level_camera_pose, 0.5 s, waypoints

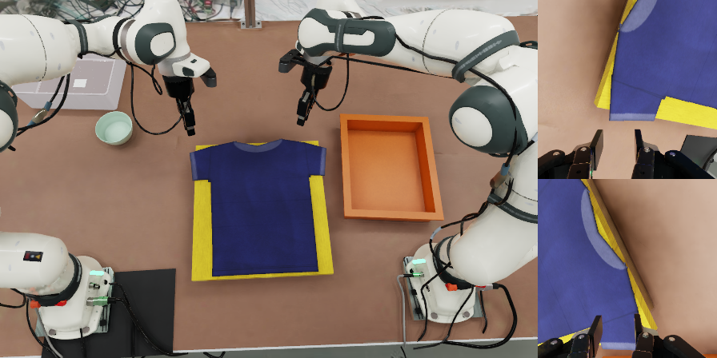R 110 926 587, -18 87 -45, 37 49 79, 37. L -224 925 551, 6 88 -47, 37 -46 -81, 36. Camera 1099, 1 92 39, 100 -1 0
R528732397482587455537549579037 L444731388506588453537454419036

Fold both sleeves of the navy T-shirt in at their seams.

R536734383482596478583526549037 L443733378514595473583474452037
